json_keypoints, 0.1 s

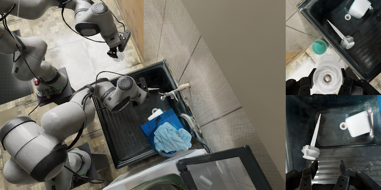R 454 -60 1017, 10 8 -99, -8 -99 -9, 53. L 457 204 1127, 9 -8 -99, -68 -74 0, 56. Camera 377 -398 2134, 11 28 -95, 93 -37 0
{"right": {"points": [441.8, -69.9, 1136.3, 457.1, -24.1, 1020.6, 451.4, -96.3, 1014.1]}, "left": {"points": [446.5, 214.2, 1246.0, 431.0, 176.1, 1127.0, 482.7, 232.3, 1126.8]}}

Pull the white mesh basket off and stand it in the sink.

{"right": {"points": [429.2, -94.5, 1169.6, 448.9, -48.0, 1054.1, 443.8, -124.8, 1048.1]}, "left": {"points": [449.2, 175.8, 1225.6, 449.2, 150.6, 1106.9, 473.7, 178.3, 1106.7]}}
